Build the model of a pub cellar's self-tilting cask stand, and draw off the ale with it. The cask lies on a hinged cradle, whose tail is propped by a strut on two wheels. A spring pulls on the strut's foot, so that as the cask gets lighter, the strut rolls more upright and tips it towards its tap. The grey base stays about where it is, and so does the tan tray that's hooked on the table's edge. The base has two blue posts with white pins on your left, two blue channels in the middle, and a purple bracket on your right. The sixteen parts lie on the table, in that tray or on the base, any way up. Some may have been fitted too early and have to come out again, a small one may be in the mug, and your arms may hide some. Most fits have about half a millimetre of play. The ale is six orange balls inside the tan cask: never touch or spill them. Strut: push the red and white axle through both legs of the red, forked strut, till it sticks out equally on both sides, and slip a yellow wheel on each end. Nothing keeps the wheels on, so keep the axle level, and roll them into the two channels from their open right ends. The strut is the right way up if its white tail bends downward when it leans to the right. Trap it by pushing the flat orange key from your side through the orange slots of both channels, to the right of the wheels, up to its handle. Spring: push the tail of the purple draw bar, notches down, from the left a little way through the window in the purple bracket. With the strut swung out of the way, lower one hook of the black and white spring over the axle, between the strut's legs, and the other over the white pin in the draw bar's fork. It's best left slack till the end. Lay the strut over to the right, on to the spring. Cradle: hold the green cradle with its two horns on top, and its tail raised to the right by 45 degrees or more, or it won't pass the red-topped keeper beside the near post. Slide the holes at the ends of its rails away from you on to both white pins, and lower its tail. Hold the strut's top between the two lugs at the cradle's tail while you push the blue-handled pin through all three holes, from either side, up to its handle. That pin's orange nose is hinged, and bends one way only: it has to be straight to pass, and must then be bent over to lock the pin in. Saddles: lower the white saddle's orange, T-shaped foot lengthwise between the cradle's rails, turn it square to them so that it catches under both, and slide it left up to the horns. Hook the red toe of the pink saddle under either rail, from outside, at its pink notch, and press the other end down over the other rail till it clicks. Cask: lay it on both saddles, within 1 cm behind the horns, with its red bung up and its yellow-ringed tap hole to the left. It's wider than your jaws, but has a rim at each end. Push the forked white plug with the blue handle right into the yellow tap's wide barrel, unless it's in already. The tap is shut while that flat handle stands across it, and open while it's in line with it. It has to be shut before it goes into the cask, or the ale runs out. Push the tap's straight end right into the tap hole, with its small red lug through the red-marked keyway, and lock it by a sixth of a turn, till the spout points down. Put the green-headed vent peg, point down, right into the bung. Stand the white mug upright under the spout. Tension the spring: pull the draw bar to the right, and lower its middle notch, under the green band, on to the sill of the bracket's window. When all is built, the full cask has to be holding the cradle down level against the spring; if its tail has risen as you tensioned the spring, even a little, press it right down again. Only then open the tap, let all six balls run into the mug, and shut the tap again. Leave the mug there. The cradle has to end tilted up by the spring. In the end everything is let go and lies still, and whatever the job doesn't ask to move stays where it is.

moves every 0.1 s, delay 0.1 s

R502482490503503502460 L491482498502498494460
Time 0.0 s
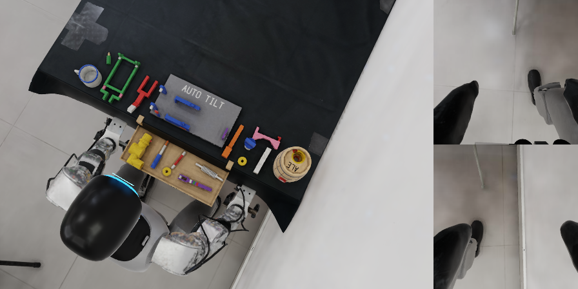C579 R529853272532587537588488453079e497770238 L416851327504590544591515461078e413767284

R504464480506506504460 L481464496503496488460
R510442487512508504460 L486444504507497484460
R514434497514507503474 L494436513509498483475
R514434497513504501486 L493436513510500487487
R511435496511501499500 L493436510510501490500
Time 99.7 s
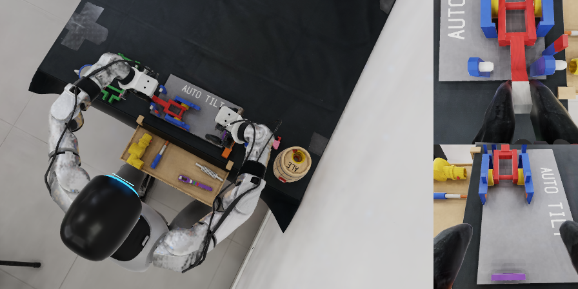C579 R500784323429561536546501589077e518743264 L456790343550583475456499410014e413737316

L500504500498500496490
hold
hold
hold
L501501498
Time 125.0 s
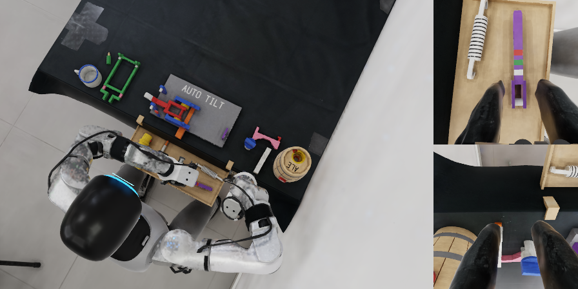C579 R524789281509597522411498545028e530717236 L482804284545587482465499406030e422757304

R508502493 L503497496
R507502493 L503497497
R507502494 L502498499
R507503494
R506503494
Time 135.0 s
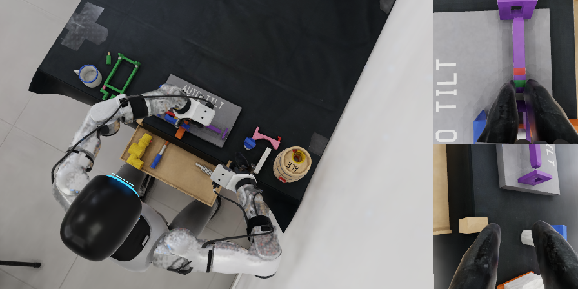C579 R516793299481563575547439563028e530729235 L494795325546586478456500410010e435739314

R494497512506515512500e499512499
R494497511506515512500e498513499
R494496513507515512500
R496494514508515512500
R495496512507515513500
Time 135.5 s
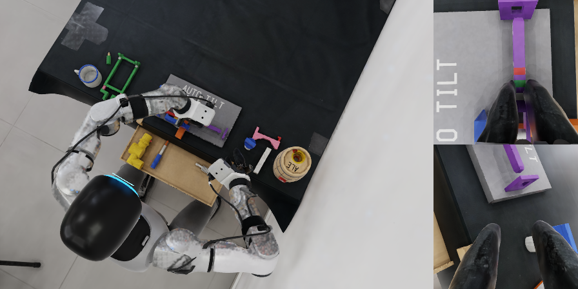C579 R514793303489555583570445545028e529734235 L494795325546586478456500410010e435739314

R495497511506514512500
R495496510505512511500
R495497508505510509500
R496497507505509509500
R495497507505509509500
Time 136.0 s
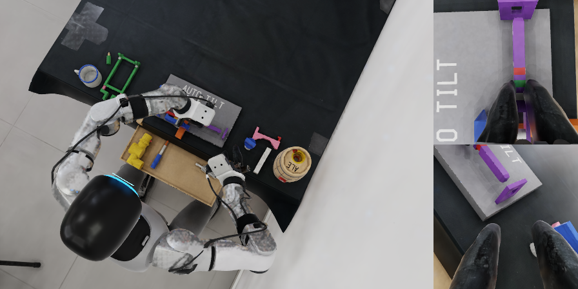C579 R512793306497548588584454529028e529738236 L494794325546586478456500410010e435739314

R497497508504509508500
R497497506503507506500
R497497504502504504500
R498497502
R497497502
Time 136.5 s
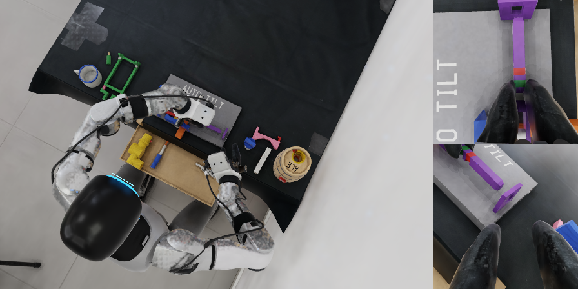C579 R512793308502545589589458519028e528740237 L494794325546586478456500410010e435739314

R497497502
R496497502
R497498501
R498499501
hold
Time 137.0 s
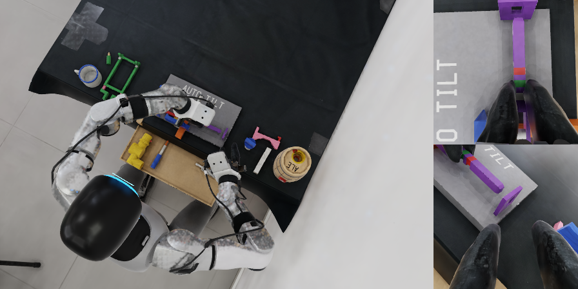C579 R512793308501545589589459519028e528740237 L494794325546586478456500410010e435739314

hold
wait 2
L501501500501500502492
L503502499
L504502498501500503492
L502502499
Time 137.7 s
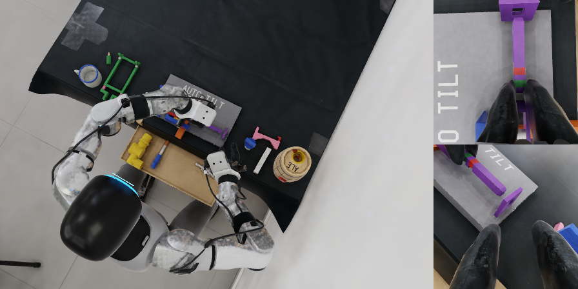C579 R511793308501545589590460519028e528741237 L495795324544587478456500410010e436739314

hold
hold
hold
hold
hold
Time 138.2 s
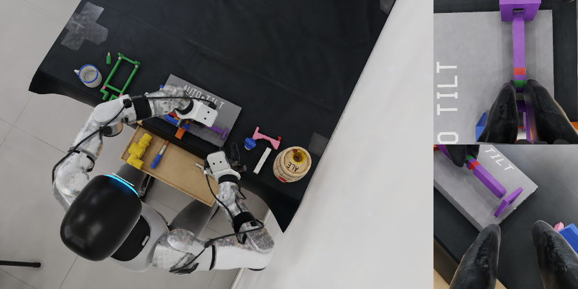C579 R512793308501545589590460519028e528741237 L495795324543588479456500410010e437739314

hold
L503500498
L505500497
L506500497
L505500498
L504500499
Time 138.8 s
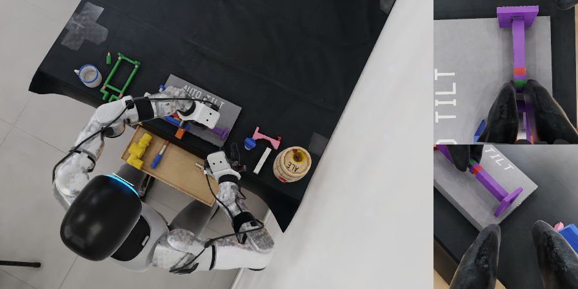C579 R512793308501545589589460519028e528741237 L497795323543588478456499410010e438739313

L504500498
L504501498
L504500498
L503500498
hold
